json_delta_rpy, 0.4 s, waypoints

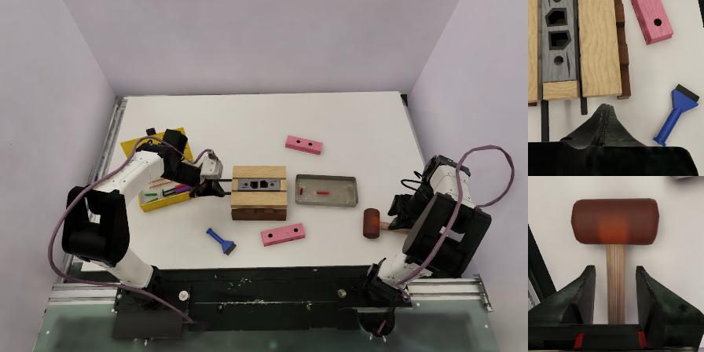R 198 -391 67, -9 2 -100, 97 -21 -9, 45. L 264 118 128, -9 -86 -50, -99 10 0, 0. Camera -177 -4 944, 52 0 -85, -1 -100 0

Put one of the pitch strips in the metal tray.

{"right": {"position": {"x": 0.4, "y": 0.1, "z": 0.4}, "rotation": {"roll": 0.1, "pitch": 0.0, "yaw": 0.1}, "grip": 0.50}, "left": {"position": {"x": 12.2, "y": 0.4, "z": -2.5}, "rotation": {"roll": 4.2, "pitch": -0.1, "yaw": 0.8}, "grip": 0.15}}
